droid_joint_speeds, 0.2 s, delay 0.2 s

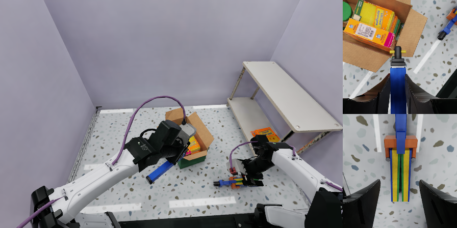R joints -4 70 43 -64 -19 -95, 173 -296 69, -1 33 -95, 100 1 0, 62. L joints -51 78 73 -38 1 0, 232 17 226, 44 -58 -69, -78 -62 2, 24. Camera -89 68 812, 68 -4 -73, -6 -100 0

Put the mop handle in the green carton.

[0.00, 0.00, 0.00, 0.00, 0.00, 0.00, 0.28, 0.06, 0.49, 0.46, -0.01, -0.46, -0.45, 1.00]
